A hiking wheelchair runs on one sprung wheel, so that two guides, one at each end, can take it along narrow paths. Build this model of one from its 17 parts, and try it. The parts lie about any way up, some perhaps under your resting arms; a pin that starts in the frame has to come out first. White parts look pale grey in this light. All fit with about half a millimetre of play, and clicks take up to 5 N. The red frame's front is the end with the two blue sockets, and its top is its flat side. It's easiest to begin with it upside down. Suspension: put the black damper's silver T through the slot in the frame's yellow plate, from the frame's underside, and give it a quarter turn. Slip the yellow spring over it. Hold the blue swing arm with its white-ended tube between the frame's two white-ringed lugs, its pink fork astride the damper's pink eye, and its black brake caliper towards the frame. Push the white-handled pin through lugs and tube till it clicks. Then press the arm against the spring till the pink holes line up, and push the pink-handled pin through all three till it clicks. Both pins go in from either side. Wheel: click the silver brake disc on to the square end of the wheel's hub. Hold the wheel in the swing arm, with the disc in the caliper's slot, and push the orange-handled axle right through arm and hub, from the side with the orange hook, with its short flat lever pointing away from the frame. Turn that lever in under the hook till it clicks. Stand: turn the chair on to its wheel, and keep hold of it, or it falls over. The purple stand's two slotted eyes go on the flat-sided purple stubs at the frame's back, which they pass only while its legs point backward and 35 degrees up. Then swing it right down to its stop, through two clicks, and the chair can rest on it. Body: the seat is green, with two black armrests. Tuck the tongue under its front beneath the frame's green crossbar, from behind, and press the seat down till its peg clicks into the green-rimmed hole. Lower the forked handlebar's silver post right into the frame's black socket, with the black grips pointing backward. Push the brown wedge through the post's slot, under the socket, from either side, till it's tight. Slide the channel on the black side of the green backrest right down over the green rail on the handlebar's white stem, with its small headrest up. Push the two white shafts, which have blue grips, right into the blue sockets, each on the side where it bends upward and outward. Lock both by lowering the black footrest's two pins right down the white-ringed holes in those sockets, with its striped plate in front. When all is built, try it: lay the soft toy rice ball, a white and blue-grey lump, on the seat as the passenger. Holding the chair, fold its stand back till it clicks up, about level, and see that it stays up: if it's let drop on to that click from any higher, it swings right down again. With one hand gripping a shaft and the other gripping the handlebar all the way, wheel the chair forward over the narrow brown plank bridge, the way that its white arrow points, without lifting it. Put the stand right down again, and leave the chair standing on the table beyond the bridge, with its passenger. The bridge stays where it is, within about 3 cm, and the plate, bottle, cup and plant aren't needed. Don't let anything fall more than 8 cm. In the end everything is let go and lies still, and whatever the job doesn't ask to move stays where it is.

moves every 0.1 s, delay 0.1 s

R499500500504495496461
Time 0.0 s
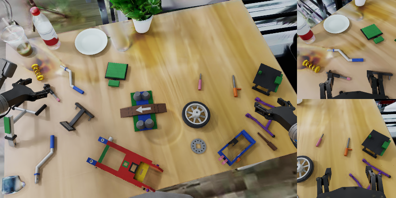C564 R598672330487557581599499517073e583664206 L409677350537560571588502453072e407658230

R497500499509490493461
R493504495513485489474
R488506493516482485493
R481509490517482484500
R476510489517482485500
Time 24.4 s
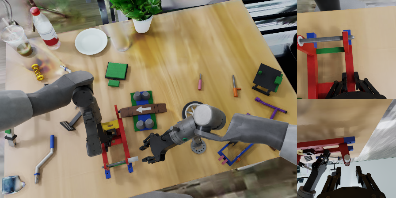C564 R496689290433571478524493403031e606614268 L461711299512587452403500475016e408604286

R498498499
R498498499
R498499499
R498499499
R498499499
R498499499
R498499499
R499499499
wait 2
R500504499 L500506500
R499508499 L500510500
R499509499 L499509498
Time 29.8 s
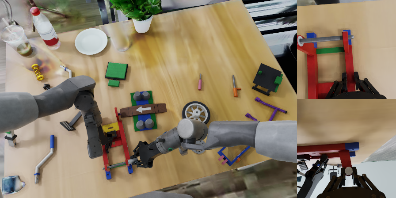C564 R487704288432571480526498403014e594612276 L461718299513587452403500475016e411607288

R507500502
R507500502
R506500501e500493502
R506500501e500492502
R506500502
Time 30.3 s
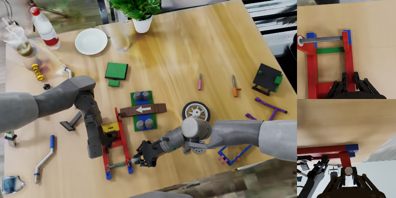C564 R490704289432571480526498403014e595611276 L461718299513587452403500475016e411607288

R505500501
R504500501
hold
hold
hold
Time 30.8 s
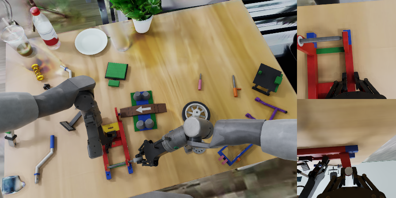C564 R491704289432571480526498403014e596610276 L461718299513587452403500475016e411607288

R508500502
R515500504
R519500505
R519500506
R519500506
R519500506
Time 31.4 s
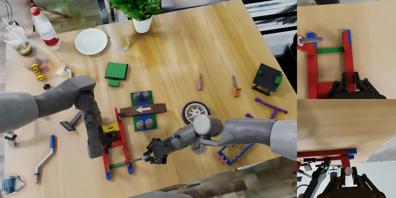C564 R499704291432571480526498403014e600608274 L461718299513587452403500475016e411607288

R517500505
R515500505e504491499
R512500504e502491500
R507501503
R506501502
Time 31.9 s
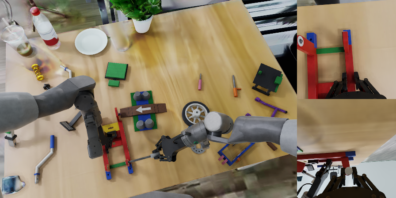C564 R506704293432570480526498403014e603605272 L461718299513587452403500475016e411607288

R507501502
R508501502
R507500502
R507500503
R506500503
